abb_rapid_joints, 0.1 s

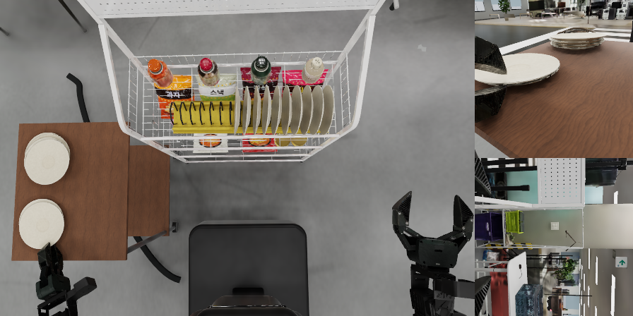R joints 85 -25 -43 -152 -48 -15 -10, 319 -410 365, 100 -10 -1, -10 -100 0, 94. L joints 70 26 33 -94 -36 -8 16, 134 644 20, 78 41 -46, -40 -23 -89, 14. Camera 313 -10 1097, 10 3 -99, -1 -100 -4
T_ROB_R: MoveAbsJ [84.9,-25.4,-43.1,-151.6,-47.5,-15.0,-10.5], vmax, fine, tool0;
T_ROB_R: g_MoveTo 94.2;
T_ROB_L: MoveAbsJ [69.6,26.0,32.6,-94.3,-36.1,-7.6,15.8], vmax, fine, tool0;
T_ROB_L: g_MoveTo 14.3;

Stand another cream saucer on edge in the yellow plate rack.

T_ROB_L: MoveAbsJ [68.7,26.7,32.6,-94.1,-35.7,-7.1,14.9], vmax, fine, tool0;
T_ROB_L: g_MoveTo 12.5;
